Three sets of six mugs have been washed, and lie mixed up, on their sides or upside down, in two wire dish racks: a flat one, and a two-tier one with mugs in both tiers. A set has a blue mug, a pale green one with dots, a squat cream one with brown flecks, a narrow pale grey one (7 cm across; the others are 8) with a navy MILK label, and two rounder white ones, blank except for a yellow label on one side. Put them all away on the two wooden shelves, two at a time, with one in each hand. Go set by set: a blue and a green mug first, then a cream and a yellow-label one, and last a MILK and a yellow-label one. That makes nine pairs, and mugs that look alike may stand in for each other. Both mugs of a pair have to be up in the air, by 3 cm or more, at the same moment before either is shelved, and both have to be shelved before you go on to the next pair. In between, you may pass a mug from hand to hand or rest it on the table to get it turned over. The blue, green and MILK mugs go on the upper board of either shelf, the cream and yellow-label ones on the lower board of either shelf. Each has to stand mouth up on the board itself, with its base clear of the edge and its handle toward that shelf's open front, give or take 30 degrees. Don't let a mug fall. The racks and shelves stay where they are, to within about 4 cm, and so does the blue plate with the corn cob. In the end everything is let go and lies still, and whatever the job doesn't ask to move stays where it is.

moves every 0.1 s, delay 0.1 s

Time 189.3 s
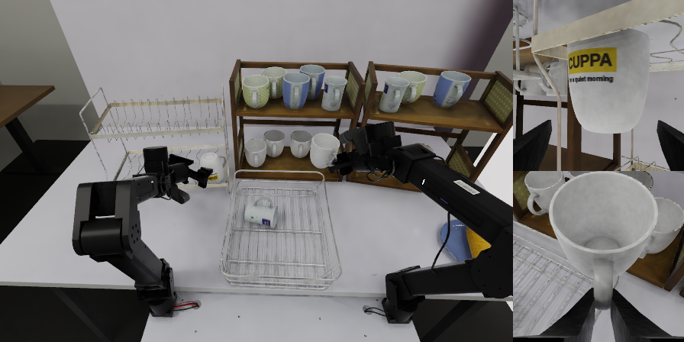C540 R558630411467561572592504539013 L451646429549540577415499553087

R557543488487528494490
R559543490488529494490
R556531500493528495490
R552519508498526495490
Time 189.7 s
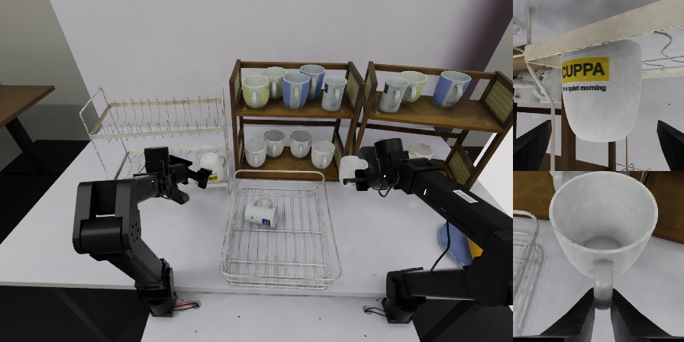C540 R578646407495574567600503504013 L451647430546542578415498552087

R540502524506520497490
R532491535511515497490
R521486537512510498490
R514485534512506498490
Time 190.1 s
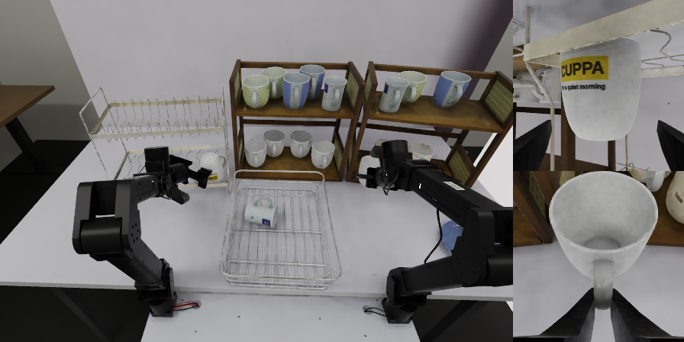C540 R592649416512571570598502482013 L451646430546542578414498552087

R508488520508504498490
R506493508504503498490
R505496501501502498490
R505497501500502497490
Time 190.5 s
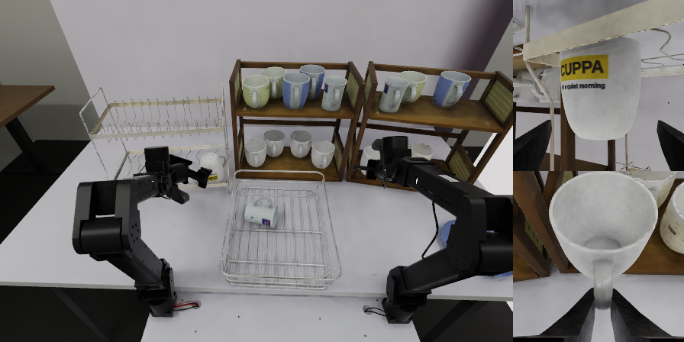C540 R593647422514565575598503479013 L451646430546542578414498552087

R505497501500502497490
R505497500500502498490
R504498500
R502499499
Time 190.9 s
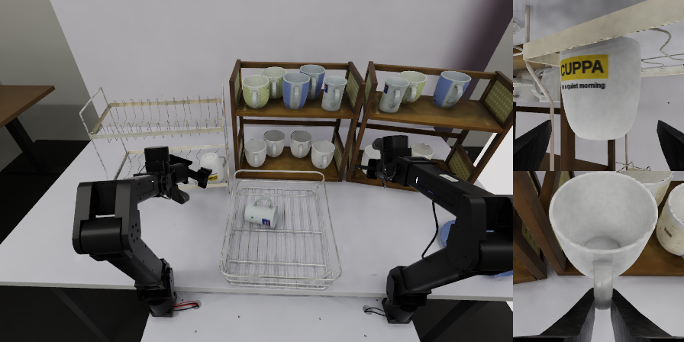C540 R594646422515564575598503478013 L451646430546542578414498552087

hold
hold
hold
hold
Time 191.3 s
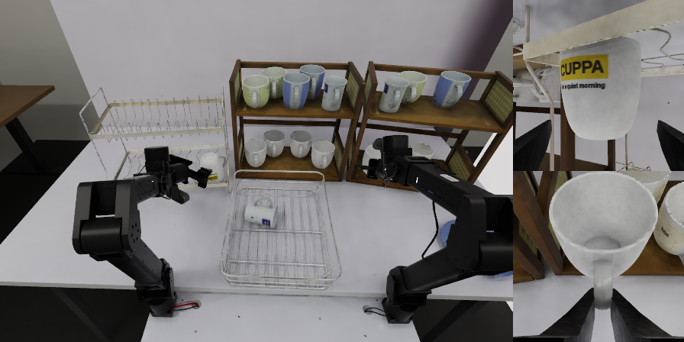C540 R595646422516564575597502477013 L451646430546542578414498552087

R502506510
R504512521501500499490
R506515528
R507515530
R506511527503500501490
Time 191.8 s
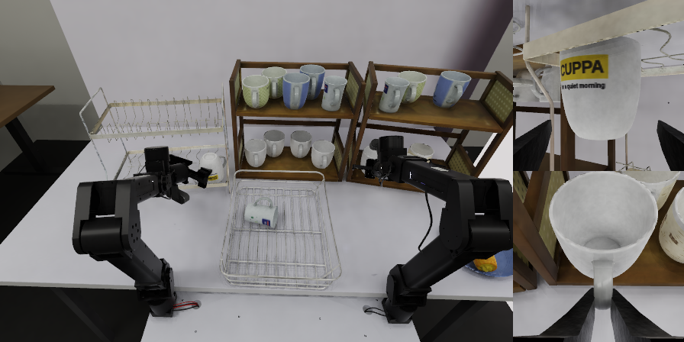C540 R596652429517565574597500477013 L451646430546542578414498552087

R503509522503499501490
R501508514
R500508509
R499507505
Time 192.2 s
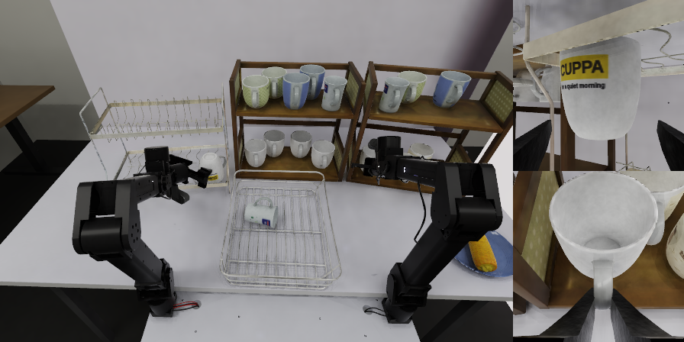C540 R598656436517564575597501477013 L451646430546542578414498552087

R499508503
R499507501
R498506499
R498504499500499501522
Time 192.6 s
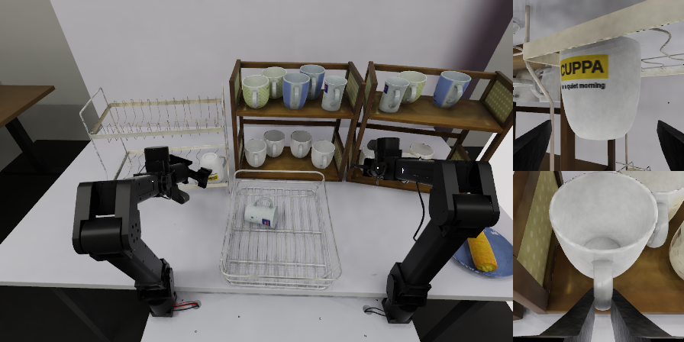C540 R599657437517563576597501477013 L451646430546542578414498552087

R499503499500499501522
R498505498498499501516
R498512495495499501500
R498511495496500501500
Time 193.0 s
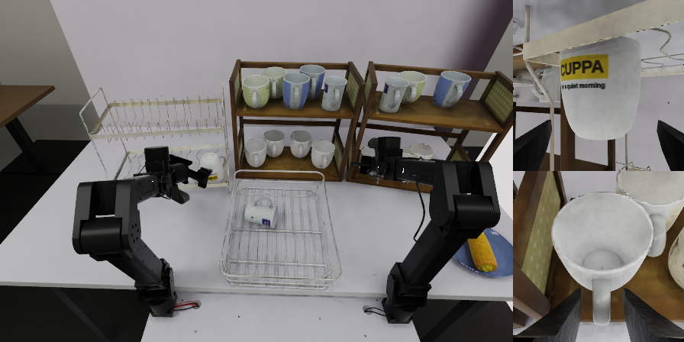C540 R599656438518561578597501477033 L451646430546542578414498552087

R499507496
R499505497
R499503499
R499502499
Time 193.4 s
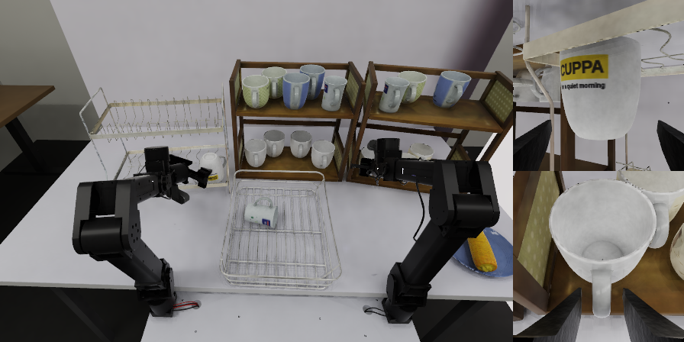C540 R599657438517562576597501477034 L451646430546542578414498552087

hold
hold
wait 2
R498492491
R496484482
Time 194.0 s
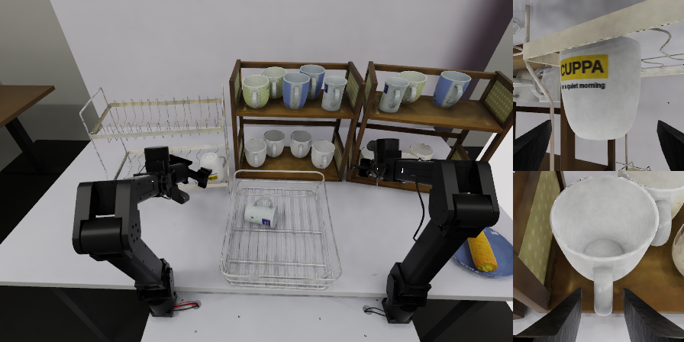C540 R598658437517563576597501477034 L451646430546542578414498552087

R497478474500500500505
R499478470499500500505
R485482476498502509500
R470485484498504517500
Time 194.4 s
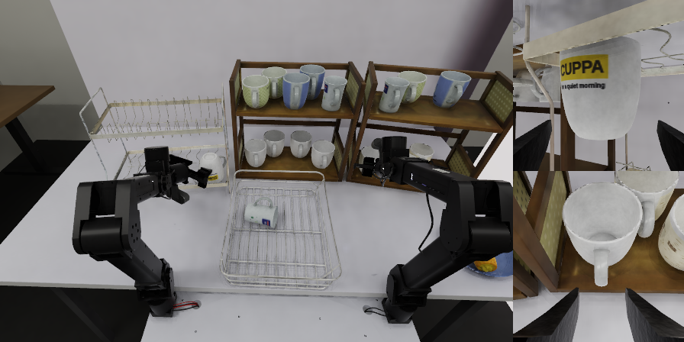C540 R596649428515562577597504478038 L451646430546542578414498552087

R454488492496507529500
R446489496494509537500
R443492495490512541500
R443495493486514540500
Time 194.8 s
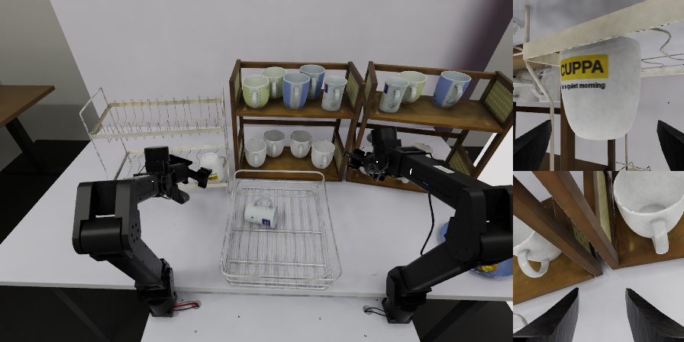C540 R578644425496569572588537469038 L451646430546542578414498552087

R444497490482516538500
R445497488479517536500
R447497486476518533500
R449496484474519531500
